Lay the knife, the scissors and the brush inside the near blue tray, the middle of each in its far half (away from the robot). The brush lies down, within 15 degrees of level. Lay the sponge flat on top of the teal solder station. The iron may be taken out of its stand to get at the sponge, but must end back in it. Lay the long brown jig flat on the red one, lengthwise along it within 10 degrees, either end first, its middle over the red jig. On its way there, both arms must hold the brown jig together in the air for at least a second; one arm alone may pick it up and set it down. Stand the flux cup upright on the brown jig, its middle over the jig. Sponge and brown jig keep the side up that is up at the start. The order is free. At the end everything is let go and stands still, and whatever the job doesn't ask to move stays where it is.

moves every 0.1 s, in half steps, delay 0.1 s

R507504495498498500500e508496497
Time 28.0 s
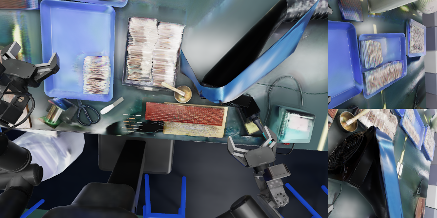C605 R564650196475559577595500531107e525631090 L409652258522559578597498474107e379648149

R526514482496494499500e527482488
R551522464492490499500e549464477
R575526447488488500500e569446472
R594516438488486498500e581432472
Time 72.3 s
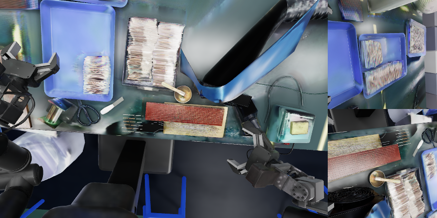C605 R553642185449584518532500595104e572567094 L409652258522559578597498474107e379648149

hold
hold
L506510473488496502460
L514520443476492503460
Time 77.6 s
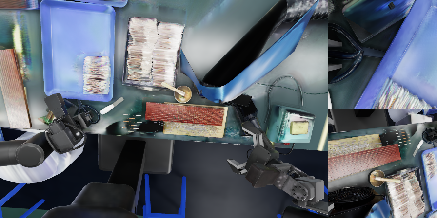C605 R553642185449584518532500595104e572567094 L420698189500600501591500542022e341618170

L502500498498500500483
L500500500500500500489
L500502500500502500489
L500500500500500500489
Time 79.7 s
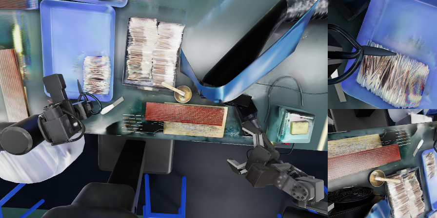C605 R553642185449584518532500595104e572567094 L429678206500600499596500527012e347609187

L490498584504506501490
L494496555
L488498554502502500490e503466524
L483502561e504462526
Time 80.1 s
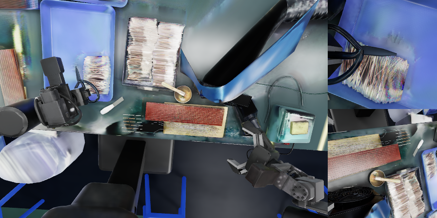C605 R553642185449584518532500595104e572567094 L428678217500600499597500523012e348605191

L471502581504502501490
L483502551
L481502547
L476504558
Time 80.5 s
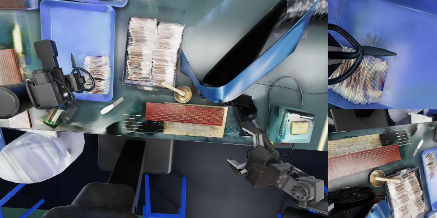C605 R553642185449584518532500595104e572567094 L424679229500600500598500521012e349600195

L466506574
L479502550e509480517
L481502549e513480518
L474504558
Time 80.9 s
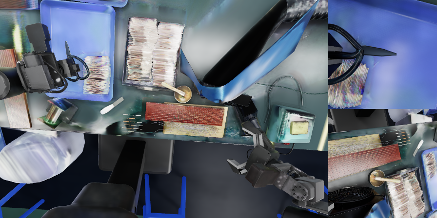C605 R553642185449584518532500595104e572567094 L419681239501600500598499521012e350598197

L464506572
L479504548
L481508547
L478514556
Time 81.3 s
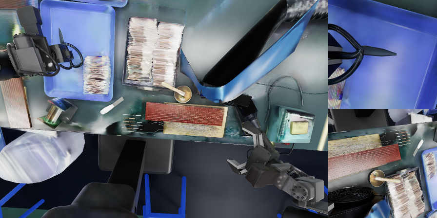C605 R553642185449584518532500595104e572567094 L414682250500600500598500521012e354596200

L466516570
L478510546
L485520535
L490530530
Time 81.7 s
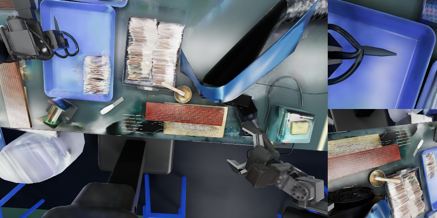C605 R553642185449584518532500595104e572567094 L410686260501600500598499521012e359597204

L486532528
L492522515
L495520509
L497522508
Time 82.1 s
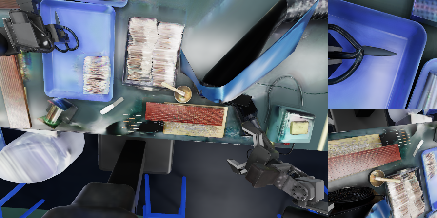C605 R553642185449584518532500595104e572567094 L408690264501600500598499521012e364598206

L497522507
L497518505
L497516505
L497514505
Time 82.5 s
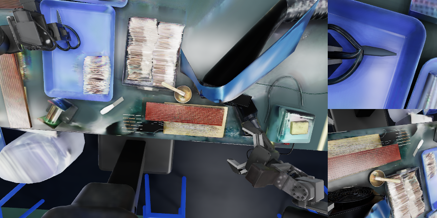C605 R553642185449584518532500595104e572567094 L408694266501600500598499521012e367600207

L497514505
L497514505
L498510502
hold
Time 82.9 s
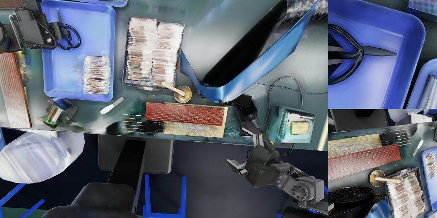C605 R553642185449584518532500595104e572567094 L408697267501600500598499522012e369601208

hold
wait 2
L498500500500502500515
L500500500500502500515
L500500502500500502512
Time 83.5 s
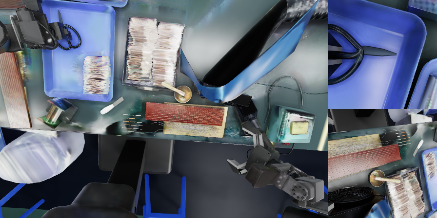C605 R553642185449584518532500595104e572567094 L408697267500600500598500521018e370601208

hold
hold
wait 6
L500452498
L500406498
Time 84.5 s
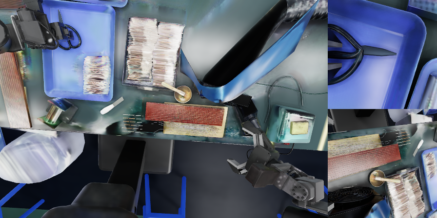C605 R553642185449584518532500595104e572567094 L408696266499600500598501521025e369600207

L515404480501514496500
L532428453501530496500
L537468432500536498513
L533490435500534500513e478508485
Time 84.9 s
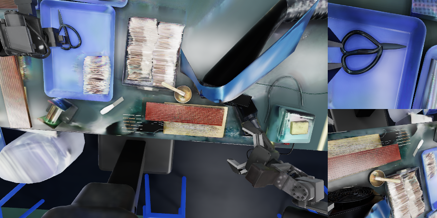C605 R553642185449584518532500595104e572567094 L411681259500600500600500508027e361594205

L523500450500524500509e486512488
L527504450500524498500
L528502441500530498500
L525504448498524498500
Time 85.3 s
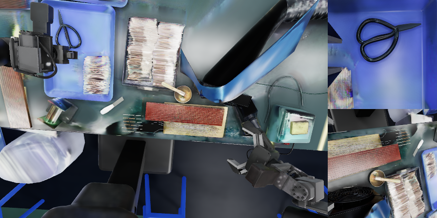C605 R553642185449584518532500595104e572567094 L417680249500600501599500488037e358595204

L521506448498524500500
L526506440500530500500
L523504446500524500500
L523504446498524500500
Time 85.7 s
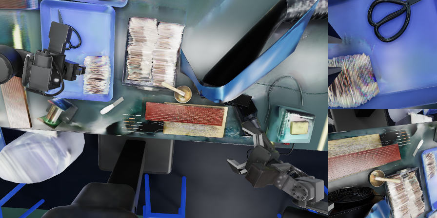C605 R553642185449584518532500595104e572567094 L422681238500600501595500469037e357596203

L526504440498528500500
L525504448498524498500e501518496
L525504446500526498500e503520495
L530504439500530500500
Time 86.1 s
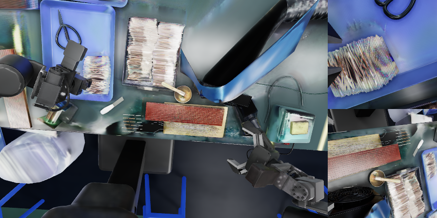C605 R553642185449584518532500595104e572567094 L426681228500600500588500453037e358597203

L527502448498524500500
L527504448498524498500
L528504439500530500500
L524504444500526500500
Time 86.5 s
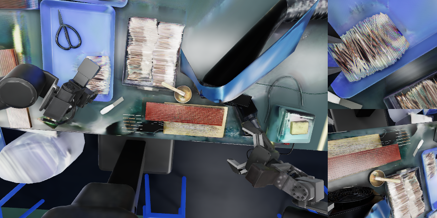C605 R553642185449584518532500595104e572567094 L431682218500600500578501438037e360599203

L525506446500524500500
L526510442498526500500
L528510439498526498500
L515516453500516498500
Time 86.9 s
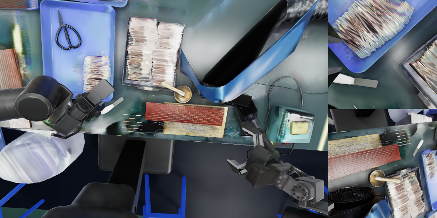C605 R553642185449584518532500595104e572567094 L437683207500600501566501424037e363602204

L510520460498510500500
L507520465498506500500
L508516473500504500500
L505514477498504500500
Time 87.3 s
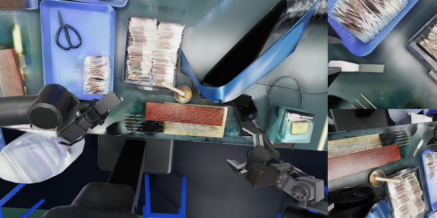C605 R553642185449584518532500595104e572567094 L439686201500600501560501420037e365605204

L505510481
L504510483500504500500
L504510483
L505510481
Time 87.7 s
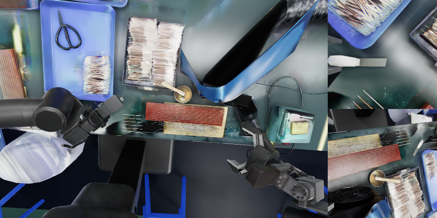C605 R553642185449584518532500595104e572567094 L439688198499600501558501419037e366607203

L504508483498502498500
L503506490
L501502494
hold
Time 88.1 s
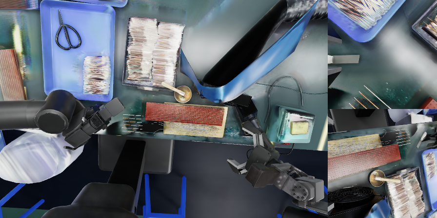C605 R553642185449584518532500595104e572567094 L440690196500600500558500418037e366608203

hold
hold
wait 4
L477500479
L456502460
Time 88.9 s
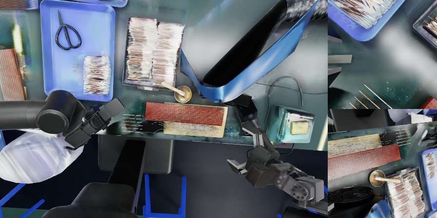C605 R553642185449584518532500595104e572567094 L440690195500600500557500418037e365608202

L447504453
L463502465
L470510474
L473516478
